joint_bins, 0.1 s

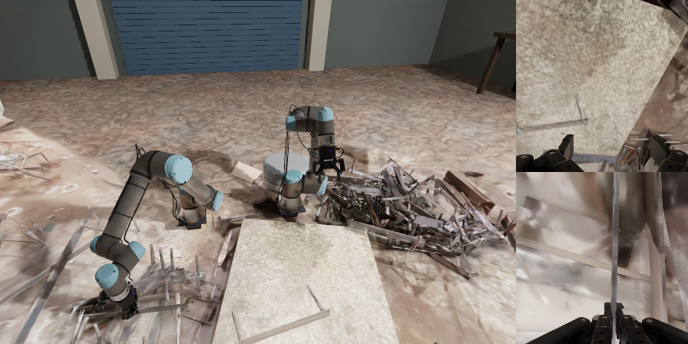R joints 57 -54 92 -118 -91 -119, 577 -537 59, -16 8 -98, -98 7 17, 7. L joints 71 -127 113 -104 -81 -15, 377 360 486, 48 0 -88, 2 100 1, 87. Camera 1375 -144 1206, -84 15 -53, 17 98 0

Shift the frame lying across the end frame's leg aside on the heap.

128 128 128 128 127 128 92 128 128 128 128 128 128 255
